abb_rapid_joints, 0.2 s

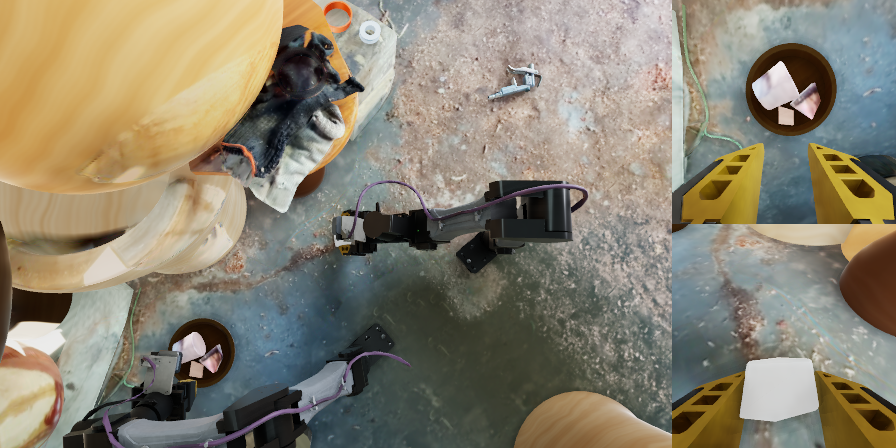R joints 49 99 29 29 0 -2, 255 55 16, 51 56 -65, 76 -65 3, 56. L joints 59 119 107 -82 12 102, 227 543 124, 15 -16 -98, -68 -73 2, 39. Camera 174 145 994, 11 -9 -99, -64 -77 0
T_ROB_R: MoveAbsJ [48.6,98.7,29.2,28.6,0.4,-2.0], vmax, fine, tool0;
T_ROB_R: g_MoveTo 55.9;
T_ROB_L: MoveAbsJ [59.4,119.3,107.2,-81.8,12.2,102.5], vmax, fine, tool0;
T_ROB_L: g_MoveTo 39.1;

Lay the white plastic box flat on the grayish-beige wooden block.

T_ROB_R: MoveAbsJ [46.9,89.8,32.3,14.7,-0.4,-2.8], vmax, fine, tool0;
T_ROB_R: g_MoveTo 42.8;
T_ROB_L: g_MoveTo 40.0;
